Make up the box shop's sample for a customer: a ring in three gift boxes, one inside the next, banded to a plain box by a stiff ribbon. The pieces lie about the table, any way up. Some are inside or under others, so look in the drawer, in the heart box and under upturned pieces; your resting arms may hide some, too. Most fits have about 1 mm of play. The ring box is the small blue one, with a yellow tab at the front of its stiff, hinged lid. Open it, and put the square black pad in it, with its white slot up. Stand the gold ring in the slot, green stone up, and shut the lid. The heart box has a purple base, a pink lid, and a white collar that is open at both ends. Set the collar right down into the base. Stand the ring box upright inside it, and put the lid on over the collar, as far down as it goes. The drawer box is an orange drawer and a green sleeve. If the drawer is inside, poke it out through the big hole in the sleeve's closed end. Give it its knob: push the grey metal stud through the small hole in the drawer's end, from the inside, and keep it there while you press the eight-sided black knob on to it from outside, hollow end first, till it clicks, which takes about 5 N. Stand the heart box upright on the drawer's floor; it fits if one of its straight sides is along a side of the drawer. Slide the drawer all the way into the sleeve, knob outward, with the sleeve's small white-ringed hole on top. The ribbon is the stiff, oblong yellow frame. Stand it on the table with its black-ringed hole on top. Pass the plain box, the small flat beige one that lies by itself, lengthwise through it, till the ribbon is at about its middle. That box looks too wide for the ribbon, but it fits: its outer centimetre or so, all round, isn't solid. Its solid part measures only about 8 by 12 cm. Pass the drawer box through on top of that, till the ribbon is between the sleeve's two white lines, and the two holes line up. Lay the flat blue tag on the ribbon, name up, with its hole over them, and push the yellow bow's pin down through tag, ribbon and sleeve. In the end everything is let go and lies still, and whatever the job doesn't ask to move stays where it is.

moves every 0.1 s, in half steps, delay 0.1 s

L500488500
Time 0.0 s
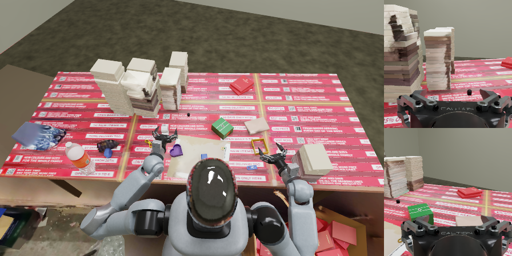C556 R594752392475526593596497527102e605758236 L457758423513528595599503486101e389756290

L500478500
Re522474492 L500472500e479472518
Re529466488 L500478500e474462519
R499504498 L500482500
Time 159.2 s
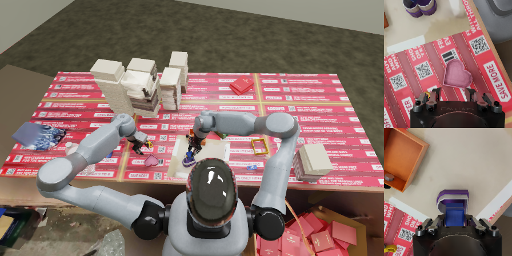C556 R490778391469594488543503410036e586669362 L423770394512599507454511412046e379669311

Re507514502 L438502489506510526500
Re508516503 L451504489504508520500e502486487
L460504490504508517500e504484489
L459502492504508517500
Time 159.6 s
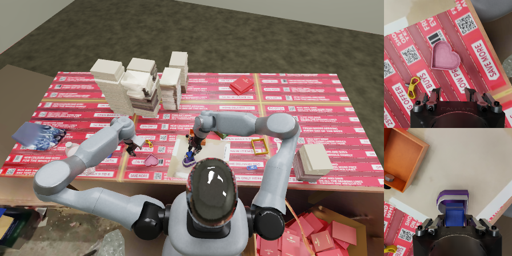C556 R490778391469594488543503410036e587671363 L412770393496599511448507415046e379668307

L467502492503506516500
L471502493503504513500
L476500494501504510500
L488500495
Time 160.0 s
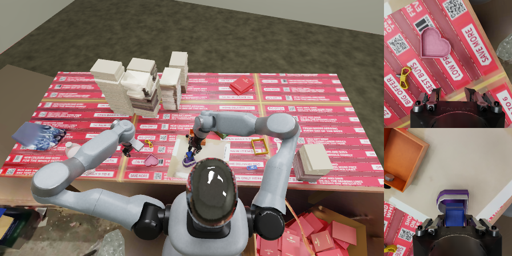C556 R490778391469594488543503410036e587671363 L405770392485598514443503418046e379666305

Re507514502 L490500498501502504500
Re508516503 L487500498502502506500
L486502496502502506500
L486502496502502506500
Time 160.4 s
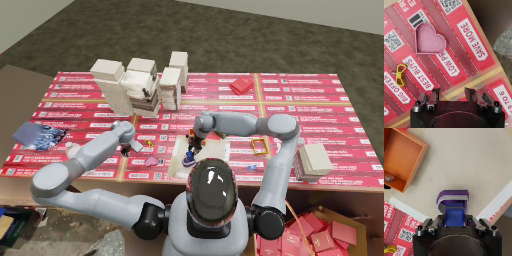C556 R490778391469594488543503410036e588673363 L403770391482597515442502419046e379666305

L486502496501502504500e505490496
L493500498e506488500
hold
hold
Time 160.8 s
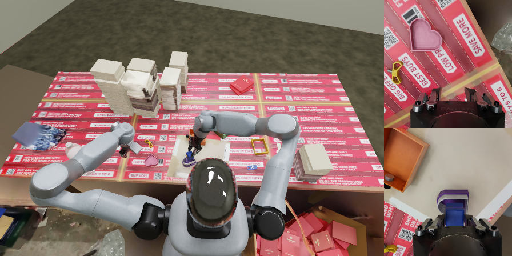C556 R490778391468594488543503410036e588673363 L401770391480597515441501419046e380665304

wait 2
R500508500
R500514500500502503490
R500514500
R500510497
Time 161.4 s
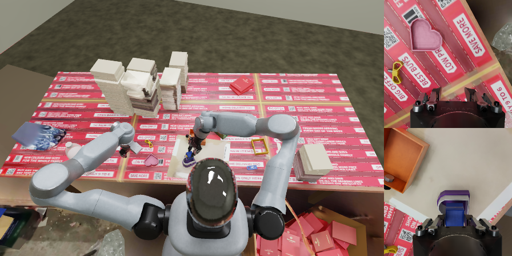C556 R490780392468594489542504410036e588674363 L401770391480597515441501419046e380665304

R503506497
R507504499
R506508500503498492490
R500510497507498484490
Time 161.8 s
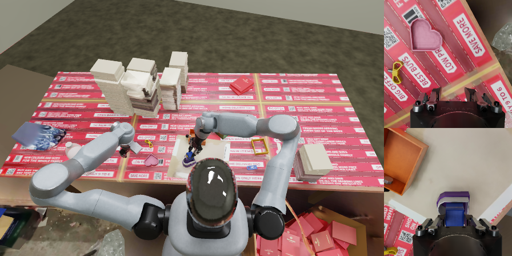C556 R491781392468594489542504409036e588674363 L401770391480597515441501419046e380665304

R492510494507498484490
R492510497507498486490
R496508498503500492490
hold
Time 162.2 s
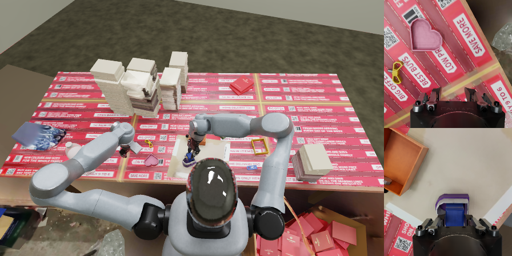C556 R490783391478597493543503410036e582672365 L401770391480597515441501419046e380665304

hold
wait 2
R500514500
R500524500
R502528496
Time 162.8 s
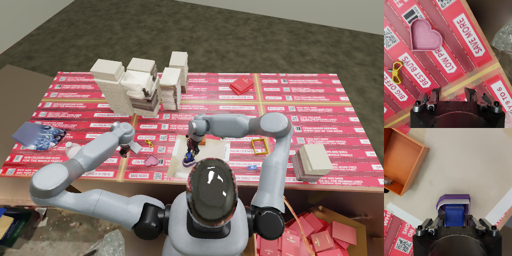C556 R489784391478597494543504410036e581672365 L401770391480597515441501419046e380665304

R500516497
R500514497
R499514498
R500518497
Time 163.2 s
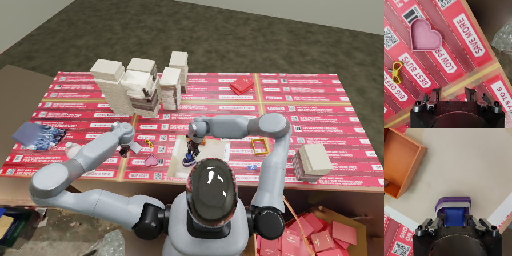C556 R489787391478597493543503410036e581674366 L401770391480597515441501419046e380665304

R500518497
R502518499
R499512498
R499506498
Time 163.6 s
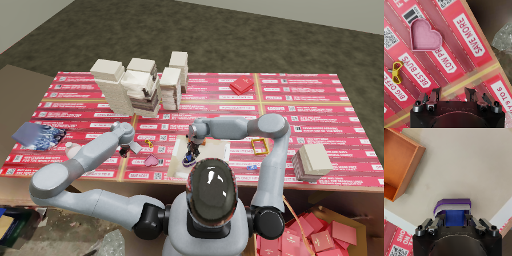C556 R490790391478597493543503410036e580676366 L401770391480597515441501419046e380665304

hold
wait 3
R500502497500498500514
R500502497500498500510
R502502499500500500508
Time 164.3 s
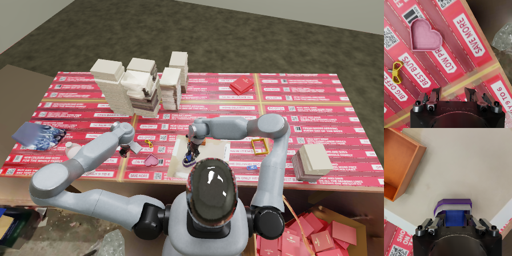C556 R489791391478597493543504410040e580676366 L401770391480597515441501419046e380665304

hold
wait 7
R504478502
R508456503
R500462503
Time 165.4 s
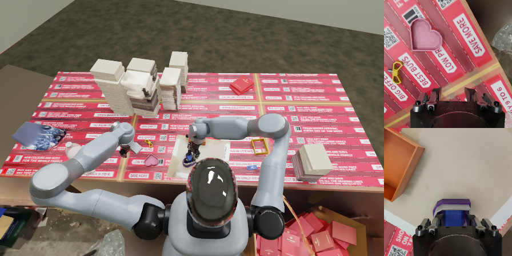C556 R490789391478597493543503410044e581675366 L401770391480597515441501419046e380665304

R489480499
R485494492
R484494493
R482492494
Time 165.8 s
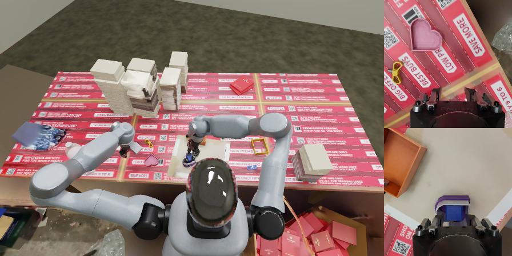C556 R489785391478597493543503410044e581673365 L401770391480597515441501419046e380665304

R486494496
R492496499
R496498501
R496498501
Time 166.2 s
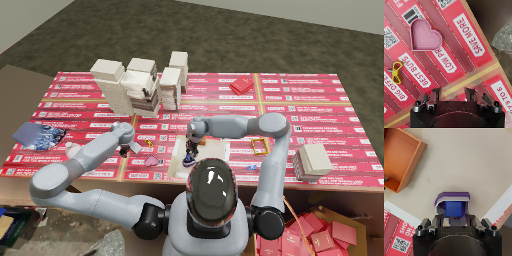C556 R488785390478597493543503410044e580673365 L401770391480597515441501419046e380665304

R496498501
hold
hold
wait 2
R500500500500500500460
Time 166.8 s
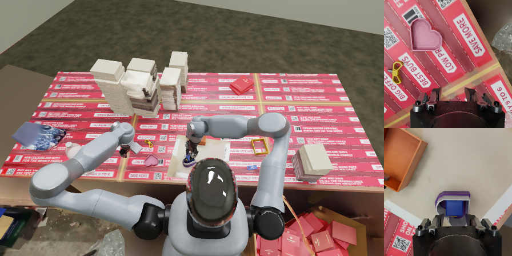C556 R487784390478597493543503410044e580673365 L401770391480597515441501419046e380665304

R499502498500500500460
R496504498500500500467
R497506497500500500487
R497510497
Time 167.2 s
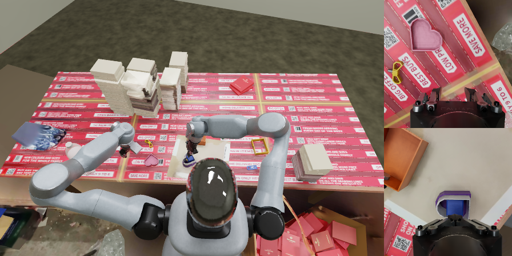C556 R487785390478597494543504410000e579673366 L401770391480597515441501419046e380665304

R500512497
R502514496
R503514497
R505514496
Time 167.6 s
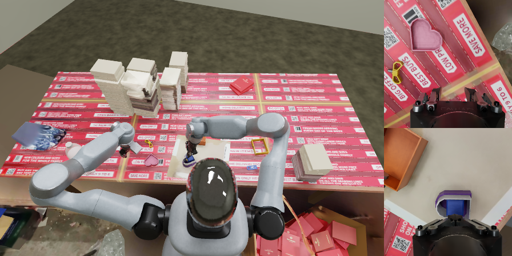C556 R486786390478597494543504410000e579674366 L401770391480597515441501419046e380665304

R505514496
R506514495
R508514494
R506512495
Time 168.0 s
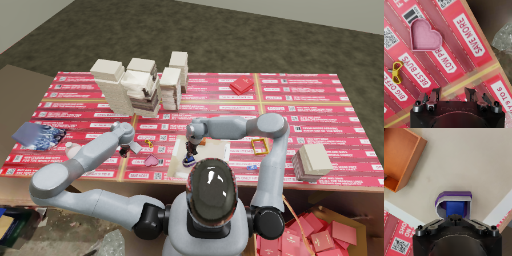C556 R486787390478597494543504410000e579675366 L401770391480597515441501419046e380665304

R506512495
R506512495
R506510495
R506510495
R508512494
R508512494
R506510495
R508510494
R508512494
R508512494
R508510494
R508510494
R508512494
R509514492
R508512494
R508508494
R506496495
R503484497
R502462499
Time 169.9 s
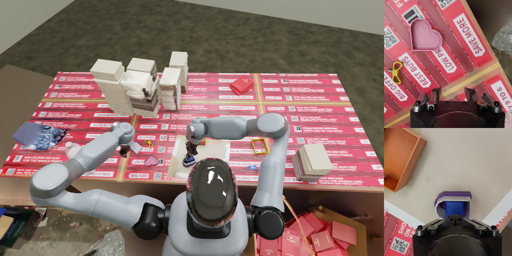C556 R487787389478597494543504410000e579674366 L401770391480597515441501419046e380665304

R498444501
R500462500
R503488500
R505502496e496494498
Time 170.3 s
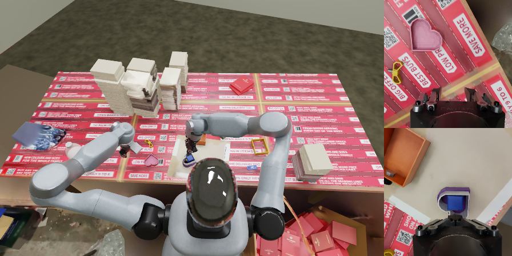C556 R486779390478597494543504410000e580670364 L401770391480597515441501419046e380665304

R504502499e496494498
R503502500
hold
hold
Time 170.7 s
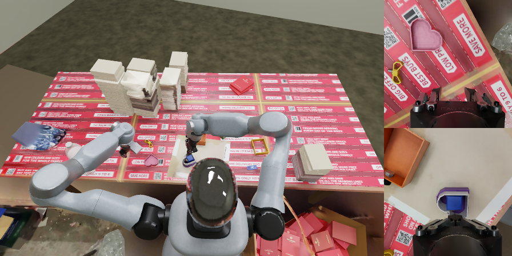C556 R487779389478597494543504410000e579669364 L401770391480597515441501419046e380665304

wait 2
L514508498501500502540
L527516498501500502540
L549528495498502501540
L561534495497502500521
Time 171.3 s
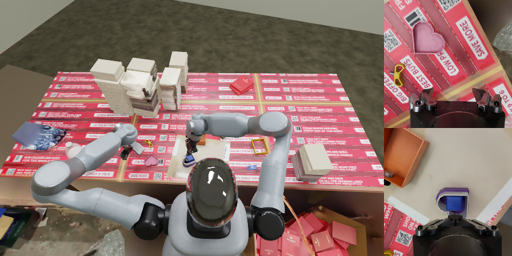C556 R487780389478597494543504410000e579669364 L406773391479597516442501419087e382664308

L566534497500502500509
L561532495
L556530495
L546524495
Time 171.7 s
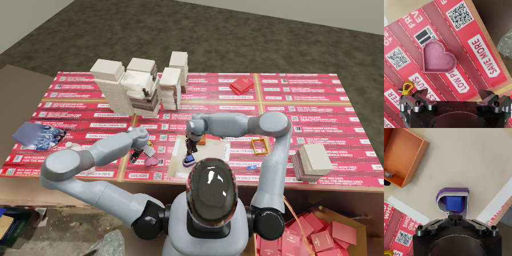C556 R487780389478597494543504410000e579669364 L417779391479596516441501419096e385662317

L537520497
L530516498e520492533
L519510497
L514508498
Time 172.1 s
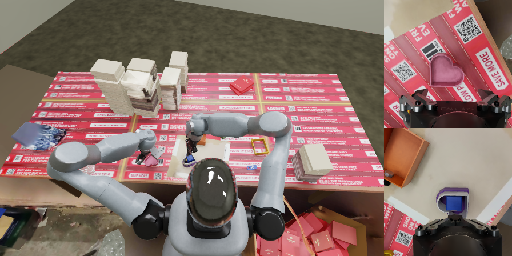C556 R487780389478597494543504410000e579669364 L423782391479596516441501419096e389661324

L516510497
L516510497
L514508498
L514508498
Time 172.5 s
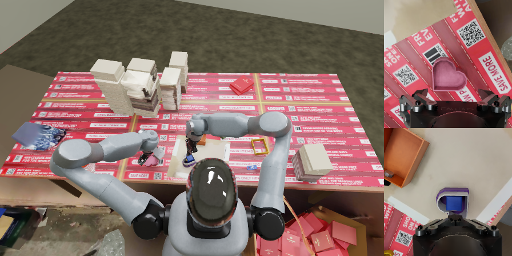C556 R487780389478597494543504410000e579669364 L426784390479596516441501419096e391661327

L516508497
L512508495
L506504498
hold
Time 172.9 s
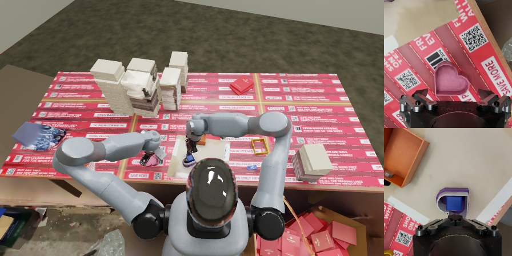C556 R487780389478597494543504410000e579669364 L428785390479596516441501419096e392661329

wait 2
L498518501
L495532504
L493532504
L493526504
